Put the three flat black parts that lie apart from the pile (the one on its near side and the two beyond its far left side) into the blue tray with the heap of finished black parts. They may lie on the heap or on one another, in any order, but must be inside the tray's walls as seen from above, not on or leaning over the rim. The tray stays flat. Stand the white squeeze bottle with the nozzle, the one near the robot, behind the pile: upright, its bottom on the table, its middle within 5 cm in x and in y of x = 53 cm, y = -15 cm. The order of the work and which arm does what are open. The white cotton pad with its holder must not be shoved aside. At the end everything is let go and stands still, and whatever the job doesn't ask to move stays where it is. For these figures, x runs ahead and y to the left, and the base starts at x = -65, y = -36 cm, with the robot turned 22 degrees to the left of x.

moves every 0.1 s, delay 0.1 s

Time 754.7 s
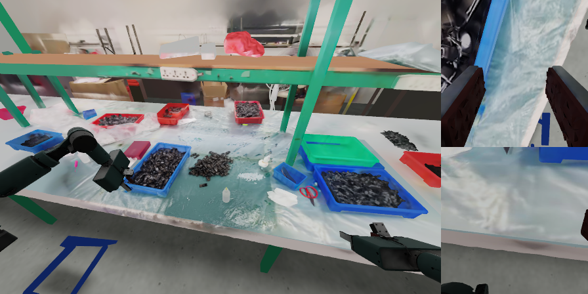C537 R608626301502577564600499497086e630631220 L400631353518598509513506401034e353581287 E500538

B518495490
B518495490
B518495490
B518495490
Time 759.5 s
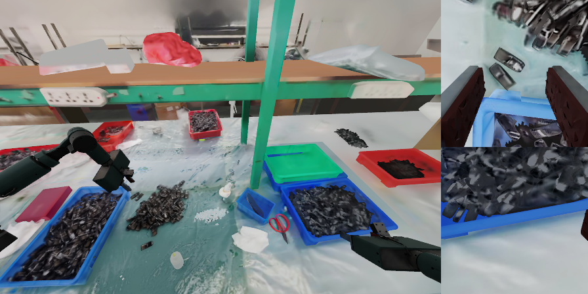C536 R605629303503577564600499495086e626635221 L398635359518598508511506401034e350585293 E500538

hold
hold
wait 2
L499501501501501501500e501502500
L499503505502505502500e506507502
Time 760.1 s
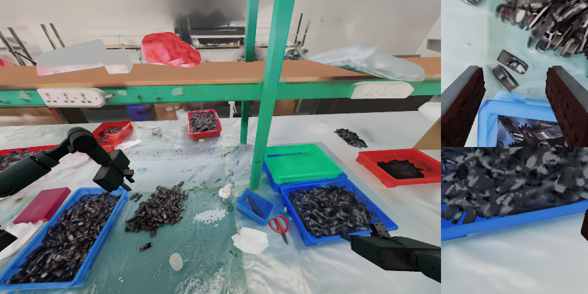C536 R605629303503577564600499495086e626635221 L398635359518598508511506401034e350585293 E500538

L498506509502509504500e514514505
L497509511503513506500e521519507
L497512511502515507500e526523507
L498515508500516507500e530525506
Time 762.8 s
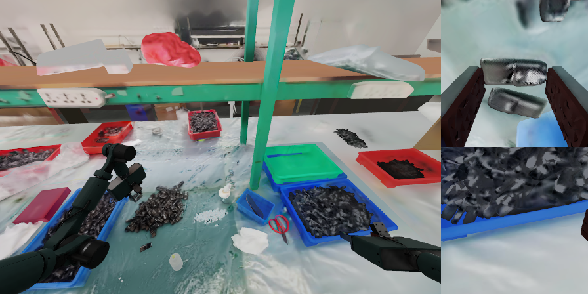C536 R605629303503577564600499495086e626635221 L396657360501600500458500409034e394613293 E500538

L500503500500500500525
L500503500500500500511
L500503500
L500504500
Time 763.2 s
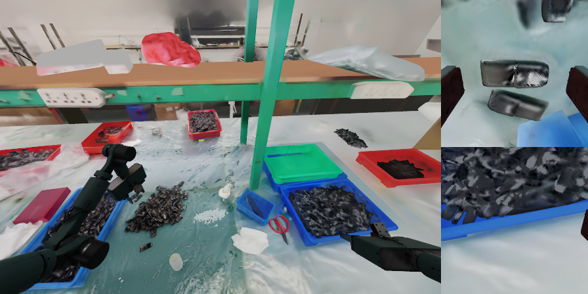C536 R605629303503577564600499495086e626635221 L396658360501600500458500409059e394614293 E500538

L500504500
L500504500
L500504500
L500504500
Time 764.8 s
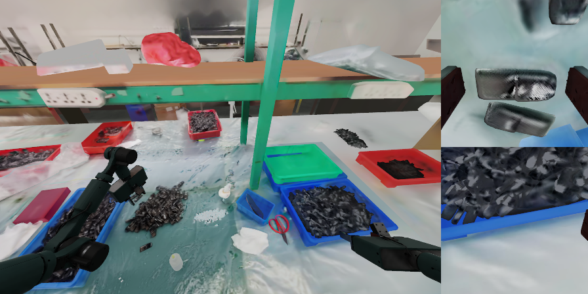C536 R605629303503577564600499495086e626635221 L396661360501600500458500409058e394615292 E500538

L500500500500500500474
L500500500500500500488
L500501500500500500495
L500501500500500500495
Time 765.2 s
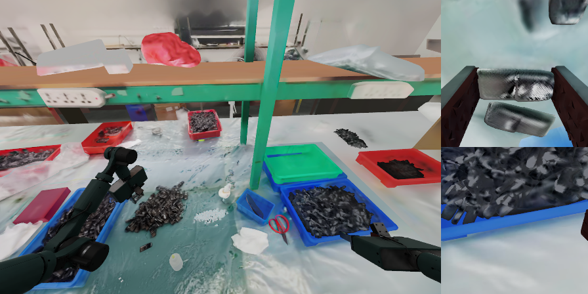C536 R605629303503577564600499495086e626635221 L396661360501600500458500409038e394614292 E500538

L500500500500500500495
L500487500500500500505
L500474500
L500470501
L500470500
L500467500
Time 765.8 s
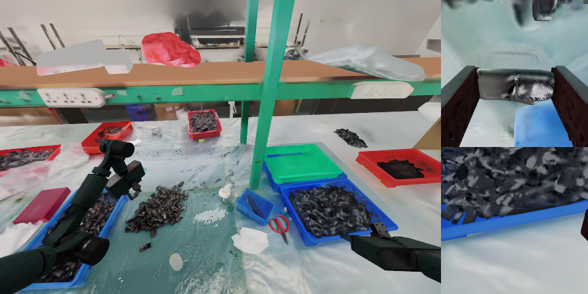C536 R605629303503577564600499495086e626635221 L396653360500600499458500409038e394612294 E500538

L501463501
L500478501
L500495501
hold
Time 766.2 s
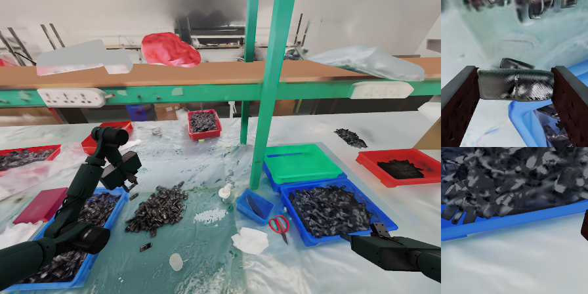C536 R605629303503577564600499495086e626635221 L396640361501600500458501409038e394607298 E500538

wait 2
L497499500501497500500e501501499
L489496500503487499500e503504497
L478493498506475497500e506507495
L467492493508465495500e509510492
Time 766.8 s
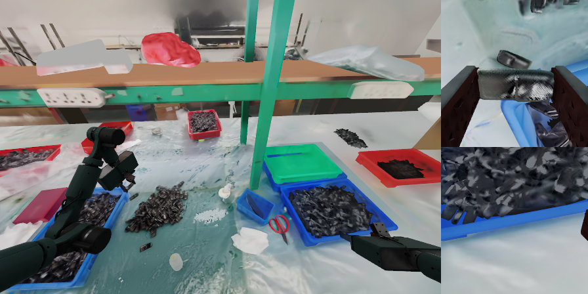C536 R605629303503577564600499495086e626635221 L392639360502600504472504404038e395608297 E500538

L457495483507456494500e511512490
L451501471505449494500e513513488
L449507458503445494500e515513487
L452512445500445493500e515513487
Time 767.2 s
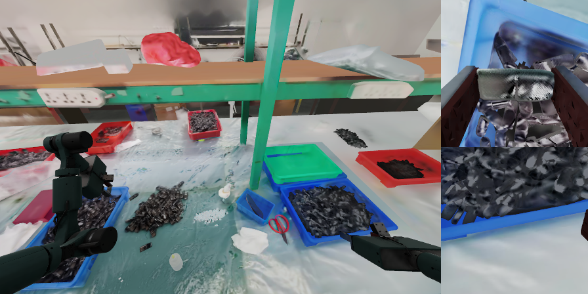C536 R605629303503577564600499495086e626635221 L373637351503599516543513411038e400613293 E500538

L461516439498448494500e514511488
L472517441497455495500e514509489
L482514450497466496500e511506492
L491509469498480497500e506504495
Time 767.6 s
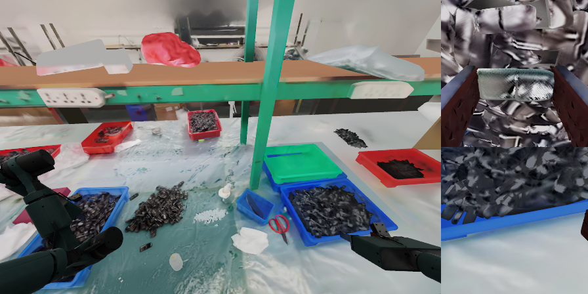C536 R605629303503577564600499495086e626635221 L357644327500599515593506463038e406617288 E500538

L498504489499493499500e502502498
hold
hold
hold
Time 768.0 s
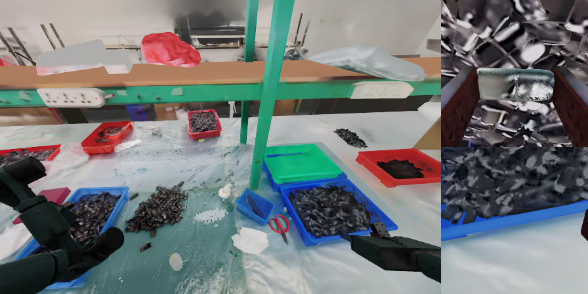C536 R605629303503577564600499495086e626635221 L356645322500599513597504475038e407618286 E500538

hold
L500503500
L501506500
L501504500499501500516
L500501500499501500516
L500500500500500500506
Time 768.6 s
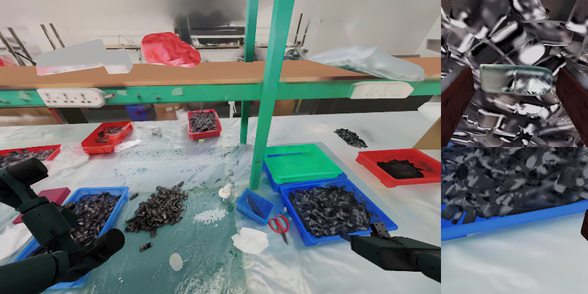C536 R605629303503577564600499495086e626635221 L356647322500599513597504475050e408618286 E500538

hold
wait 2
L500492500
L500484500
L499479500500500500481
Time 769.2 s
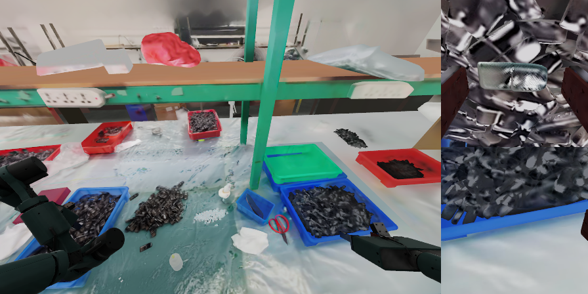C536 R605629303503577564600499495086e626635221 L356646321500599512597503474054e407618286 E500538

L499477500500500500481
L500487501500500500493
L500497501
hold
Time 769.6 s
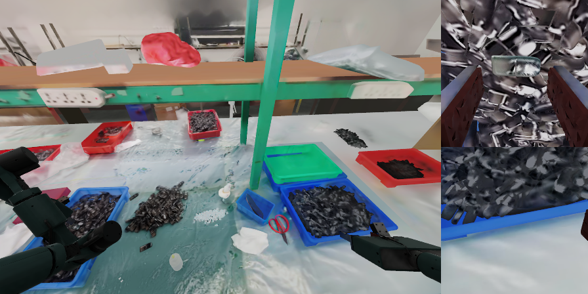C536 R605629303503577564600499495086e626635221 L356638322500599512597503474036e405614290 E500538

hold
L501500502e500500500
L502500510500502500500e500498502
L505500521499505500500e500495505
L509499531499507500500e499492507
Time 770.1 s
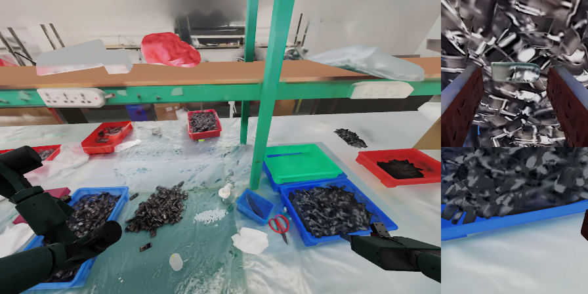C536 R605629303503577564600499495086e626635221 L357638323500599512596503473035e405614290 E500538

L513498538499509501500e499490509
L517498542498511501500e499488511
L522499545497511501500e499485513
L526499546496511501500e499483513
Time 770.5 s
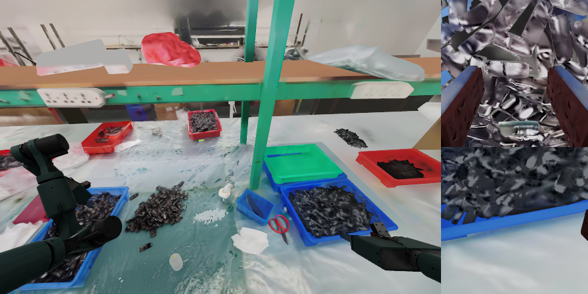C536 R605629303503577564600499495086e626635221 L364637341500600509591503459035e404609295 E500538

L530501544496512501500e499482514
L531502541495511502500e499482513
L532504535494510503500e499480513
L531506529494509503500e500481512
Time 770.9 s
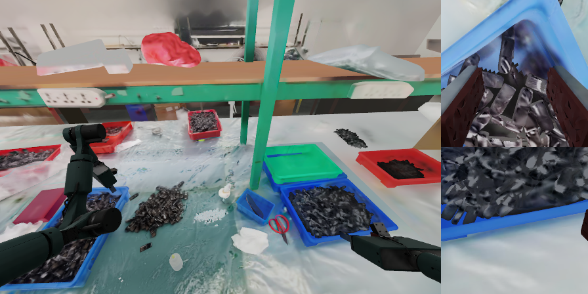C536 R605629303503577564600499495086e626635221 L377639359499600501583502444035e404601301 E500538

L528508523494507504500e500480511
L524509516493506504500e500481511
L520509510493504504500e500481510
L515509506494502505500e501483508
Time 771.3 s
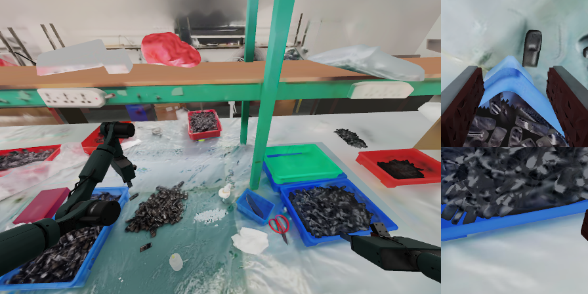C536 R605629303503577564600499495086e626635221 L389643367492599491577500436035e404593306 E500538

L511509502494501505500e501485507
L507507500495501504500e500486506
L504506499496500503500e500490504
L502505498497500503500e501493503
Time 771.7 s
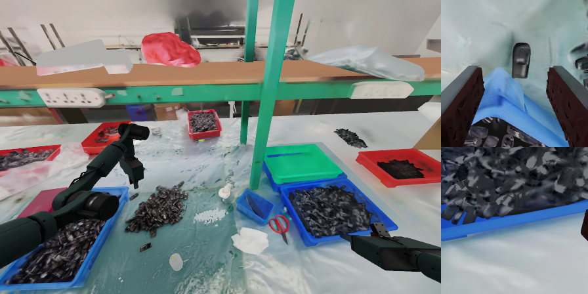C536 R605629303503577564600499495086e626635221 L393646368486598483575500434035e404587308 E500538

Le501497501
Le500499500
hold
hold
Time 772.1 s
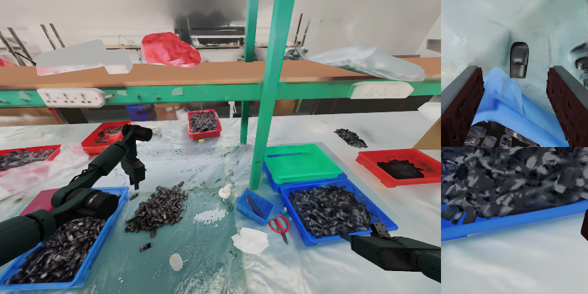C536 R605629303503577564600499495086e626635221 L394647367483597481575500434035e404585309 E500538

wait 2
L499506498
L499512496500499500500
L500514495
L499513495500499500500
L498513495
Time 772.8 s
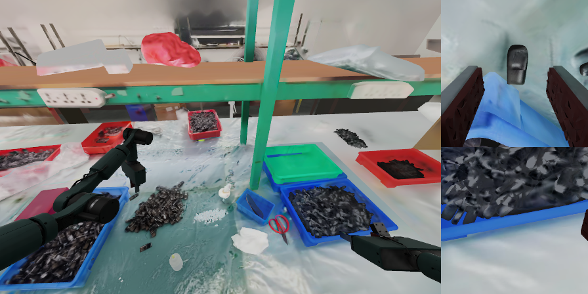C538 R606630301502577564600499497086e628636220 L393652361483597481577501436035e405589303 E500538

L498514496
L497514496
L496513496
L497513496e492510496
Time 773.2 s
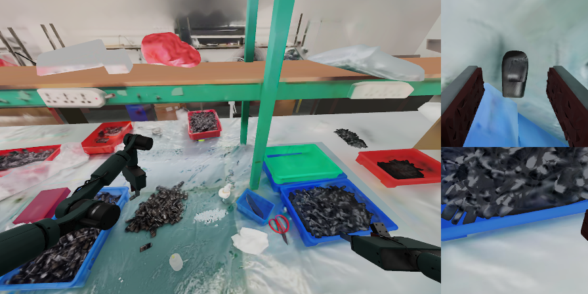C538 R606630301502577564600499497086e628636220 L392657359484597481577501437035e405593301 E500538

L499509497e492506498
L498506497
L498505498
L499504499500500500473
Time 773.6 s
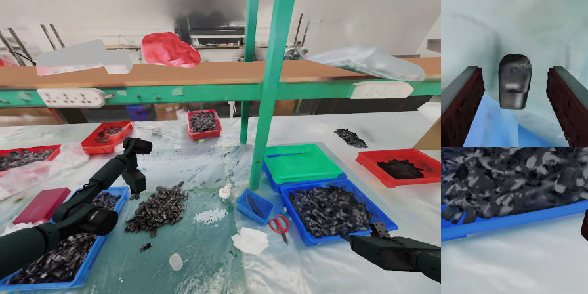C538 R606630301502577564600499497086e628636220 L391662358484597481578500437035e402597300 E500538

L500501500500500500473
L500500500500500500487
hold
hold
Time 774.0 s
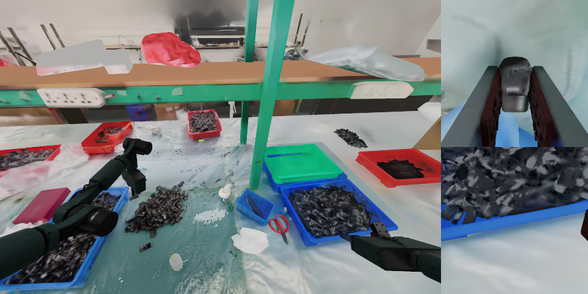C538 R606630301502577564600499497086e628636220 L391662358484597481578501437013e402597300 E500538

hold
L503488503500500500505
L507475507
L507469510
L507469511
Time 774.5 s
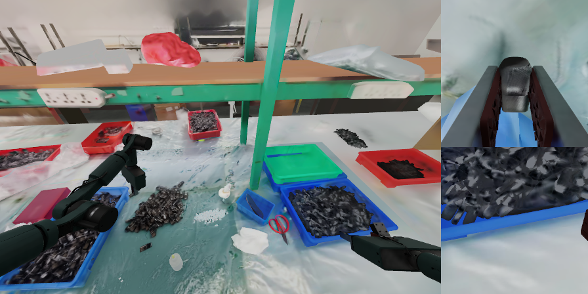C538 R606630301502577564600499497086e628636220 L392655360484597481578501437013e403593301 E500538

L504465506
L501461502
L500479501
L501495501
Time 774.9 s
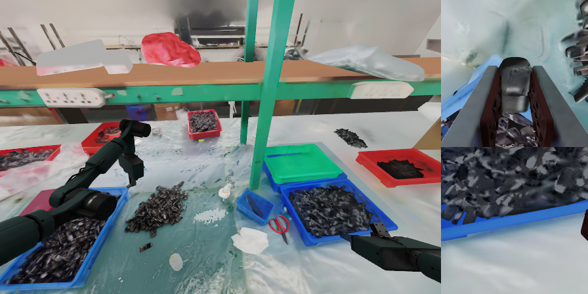C536 R605629303503577564600499495086e626635221 L394641367483597481577501436013e403585309 E500538

hold
hold
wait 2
L497501499e500501500
L490501496501499499500e499509497
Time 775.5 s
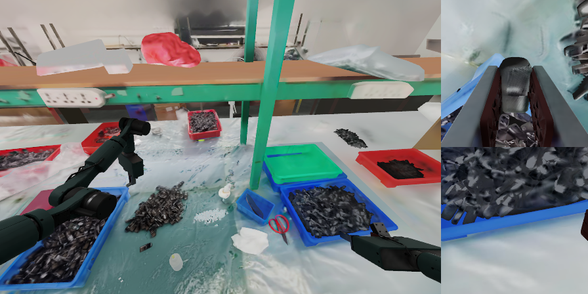C538 R606630301502577564600499497086e628636220 L394641362483597481578501437013e404586304 E500538

L479502490502497499500e497520492
L467505481502494499500e496527488
L458508469501490499500e496531485
L452509456499486500500e497533482
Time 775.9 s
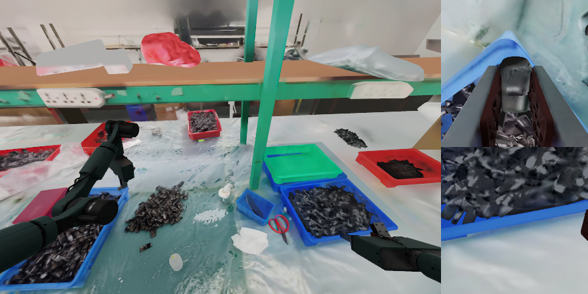C538 R606630301502577564600499497086e628636220 L383642356486598483581501442013e403594300 E500538

L451510446498484501500e498531481
L458510443497484501500e499528482
L469509449497486500500e499521485
L482506468498491500500e499513490
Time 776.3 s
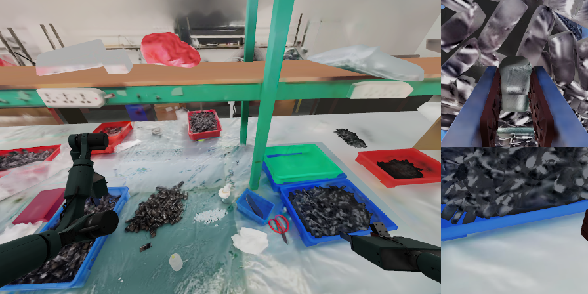C538 R606630301502577564600499497086e628636220 L364645334490597478592501462014e402606293 E500538

L494502488499497500500e499505496
L499500498
hold
hold
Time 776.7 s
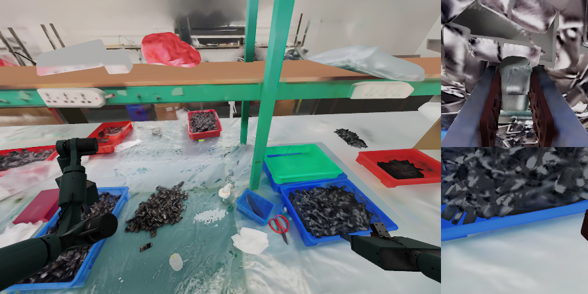C538 R606630301502577564600499497086e628636220 L360646328491597476594500467014e402609291 E500538

hold
L501504500
L501507500
L501504500500499501515
L501501500500499501515
L500501500500500500507
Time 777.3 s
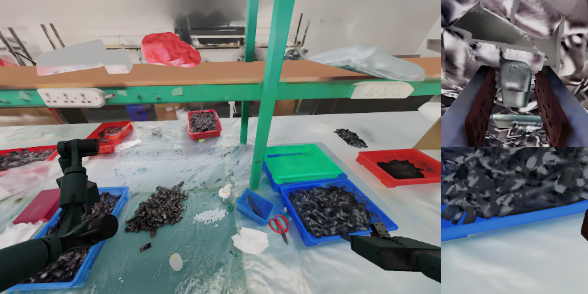C538 R606630301502577564600499497086e628636220 L360647329490597477595502468025e402609291 E500538

hold
hold
hold
L500492500
L500484500
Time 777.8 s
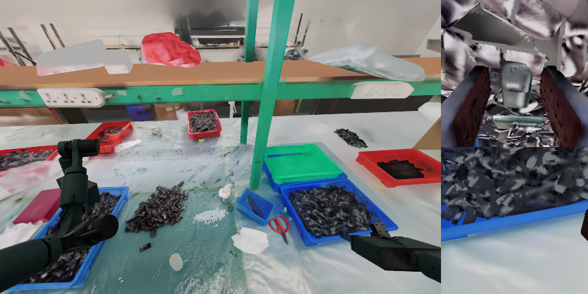C538 R606630301502577564600499497086e628636220 L361647328491597476595501467028e402609291 E500538

L500480500500500500506
L500478500500500500506
L500487500
L500496501
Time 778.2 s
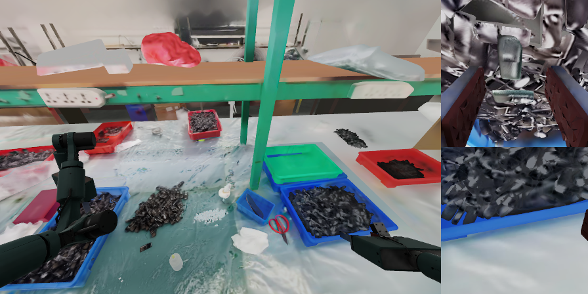C538 R606630301502577564600499497086e628636220 L361639328491597476595500467034e401606293 E500538

hold
hold
L501501500e500502499
L505501501501502502500e501507496
L511501502503504504500e503514491
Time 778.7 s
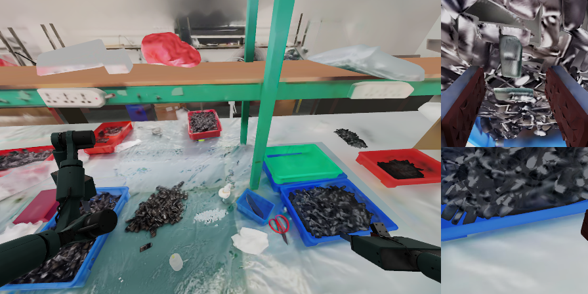C538 R606630301502577564600499497086e628636220 L362639329490597477594501467034e402607293 E500538

L518504502504506505500e504519487
L527507501504508504500e505523483
L537509498505511503500e506526479
L546512494505514502500e508528475
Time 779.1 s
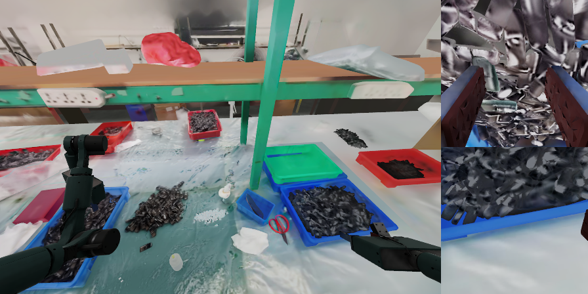C538 R606630301502577564600499497086e628636220 L371640329482597485590510458034e403615287 E500538

L555515489504516499500e509528473
L561517482504518497500e510527471
L564517474503520494500e511526468
L564516467501520492500e511523469
